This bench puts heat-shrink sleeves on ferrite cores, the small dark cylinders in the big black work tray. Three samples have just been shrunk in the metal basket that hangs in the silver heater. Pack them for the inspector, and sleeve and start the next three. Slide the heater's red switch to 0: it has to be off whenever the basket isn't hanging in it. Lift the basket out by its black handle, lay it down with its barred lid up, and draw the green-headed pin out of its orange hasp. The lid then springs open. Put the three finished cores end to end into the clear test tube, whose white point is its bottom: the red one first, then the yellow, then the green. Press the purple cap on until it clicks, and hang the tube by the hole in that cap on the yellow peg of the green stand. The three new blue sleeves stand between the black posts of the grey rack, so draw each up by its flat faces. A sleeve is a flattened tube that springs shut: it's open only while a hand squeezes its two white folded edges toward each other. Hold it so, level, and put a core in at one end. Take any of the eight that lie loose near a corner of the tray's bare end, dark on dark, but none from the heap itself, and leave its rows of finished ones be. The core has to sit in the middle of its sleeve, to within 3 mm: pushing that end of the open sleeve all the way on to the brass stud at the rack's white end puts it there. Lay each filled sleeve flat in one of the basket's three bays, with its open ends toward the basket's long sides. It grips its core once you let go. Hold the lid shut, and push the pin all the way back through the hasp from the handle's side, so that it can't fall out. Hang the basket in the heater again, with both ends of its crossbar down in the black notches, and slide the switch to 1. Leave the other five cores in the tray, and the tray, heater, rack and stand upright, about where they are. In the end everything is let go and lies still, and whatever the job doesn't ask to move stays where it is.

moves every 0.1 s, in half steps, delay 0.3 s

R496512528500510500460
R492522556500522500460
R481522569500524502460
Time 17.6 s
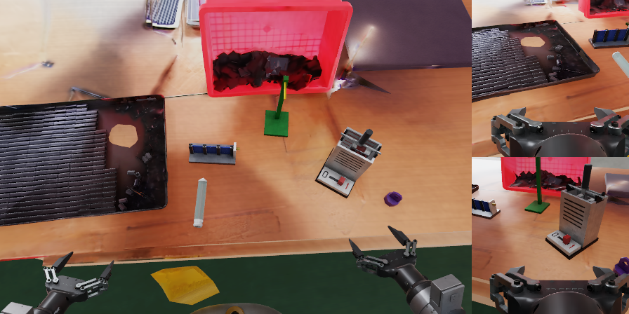C565 R582699296475556579595499531103e588656147 L416706280516561577598498481104e441666139

R483510543500514502462e522526534
R485510543502514502473e527524536
R488526553498520500485
R479526563500522504500
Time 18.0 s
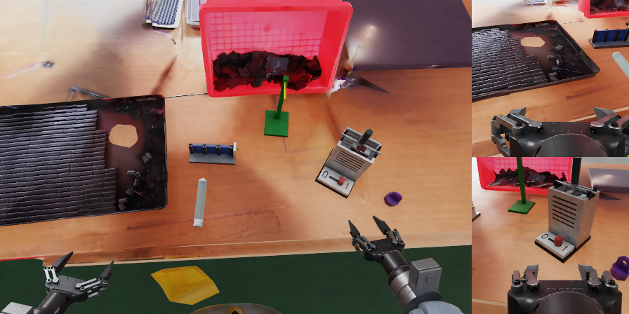C565 R581703306487557581599500516051e586667155 L416706280516561577598498481104e441666139

R487512545502514502500e504536546
R491512533500512500500e521520540
R496516532498512498500
R487514533500510502500
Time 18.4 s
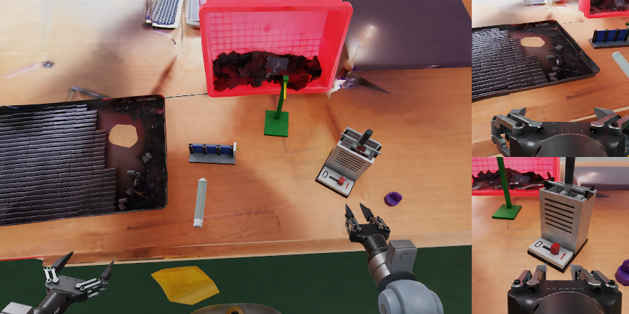C565 R579707315497557582600500504036e586675163 L416706280516561577598498481104e441666139

R492512527500508502500e517514535
R493512519498508502500e524506530
R495508516
R495506514500504500500
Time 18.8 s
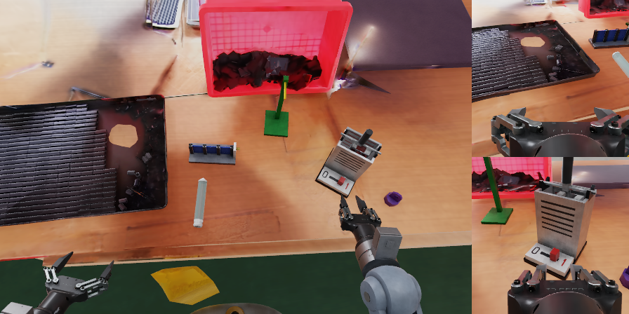C565 R578710322504557582600500495036e588679170 L416706280516561577598498481104e441666139

R499506512
R497506512500504500500e532494523
R499506512500506500500e544490527
R497506510
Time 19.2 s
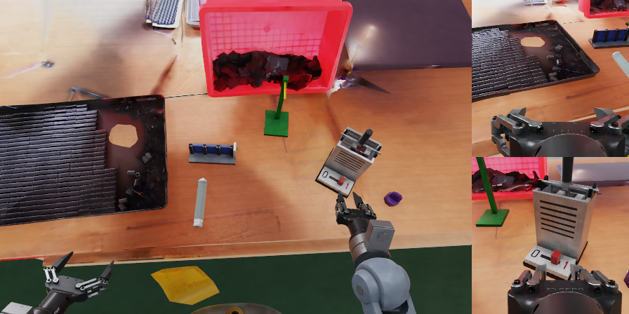C565 R577711325507557582600500491036e591681175 L416706280516561577598498481104e441666139

R496504506
Re512496507
Re512496505
hold
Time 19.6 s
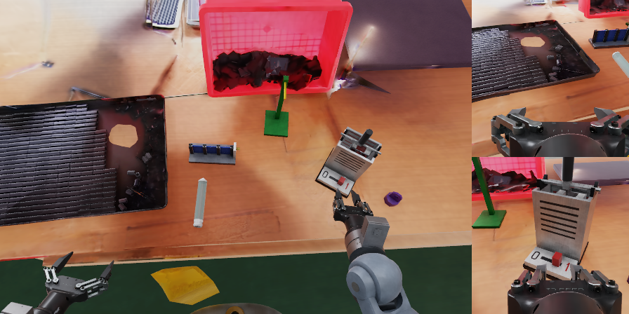C565 R577712327509557581599500489036e596680179 L416706280516561577598498481104e441666139

hold
hold
R503512516
R503524534
